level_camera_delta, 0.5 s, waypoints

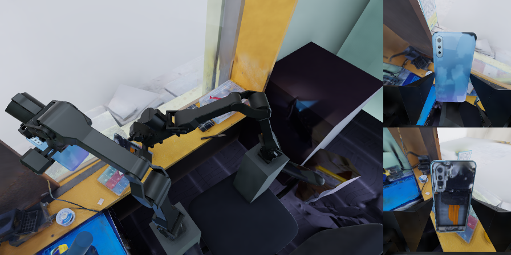R -229 743 431, -84 53 -13, -10 8 99, 71. L -381 571 339, -48 84 26, 48 0 88, 72. Camera 903, 0 82 58, 100 0 0

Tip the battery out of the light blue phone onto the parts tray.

R598517553497544435489 L500500500500500500497
